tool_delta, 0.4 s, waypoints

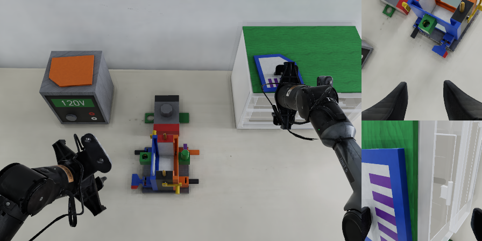R 265 639 459, 0 78 63, 0 63 -78, 99. L -185 609 226, 20 87 44, 56 27 -78, 36. Camera 865, 0 86 51, 100 0 0

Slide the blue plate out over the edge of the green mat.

R483532488496500499499 L500500500500500500501
